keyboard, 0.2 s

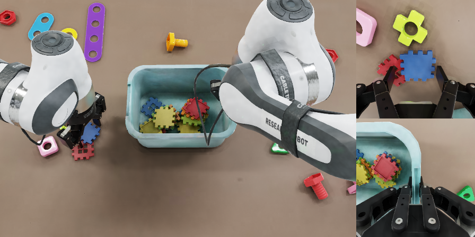R 130 756 350, -12 99 -1, 99 12 0, 14. L -223 843 300, -4 99 -14, 53 14 84, 71. Camera 856, 1 93 38, 100 -1 0

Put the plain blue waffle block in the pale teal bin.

R> x14 L> x12
